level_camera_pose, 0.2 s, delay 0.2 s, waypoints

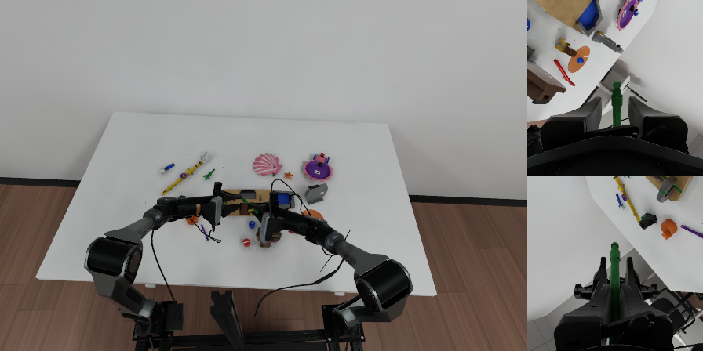R -16 821 447, -84 27 47, -8 79 -61, 10. L -64 843 478, 89 33 31, 9 -79 60, 28. Camera 1053, 2 82 57, 100 -3 0
R496705362416527547492579439010 L484711370589533531509421560028

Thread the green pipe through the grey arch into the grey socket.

R496706362416526547492580440003 L487711371589533532508420560029
